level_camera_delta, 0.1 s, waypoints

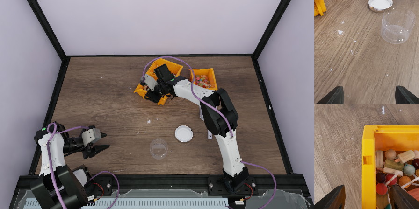R -51 882 599, -58 77 28, 44 0 90, 42. L -219 810 319, 81 50 31, 36 0 -93, 46. Camera 945, -1 85 52, 100 1 0

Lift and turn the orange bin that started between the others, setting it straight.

R495512501500501500499 L500499501500498500499
